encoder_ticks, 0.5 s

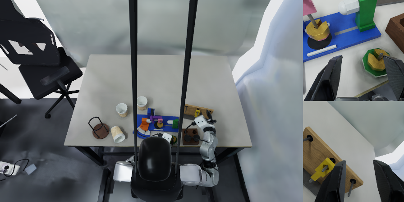R joints -7 -37 -19 -41 -12 46 30, 331 -260 194, 98 2 -18, 14 -71 69, 31. L joints -24 6 -53 -30 -56 54 71, 230 -68 65, 77 -31 -56, -39 -92 -3, 53. Camera -117 3 1061, 51 3 -86, 3 -100 -2
1966,1629,1828,1583,1911,2568,2393,31,1777,2117,1451,1702,1414,2660,2856,53

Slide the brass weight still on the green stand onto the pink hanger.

1966,1629,1828,1583,1911,2568,2393,32,1785,2101,1448,1712,1393,2704,2817,54
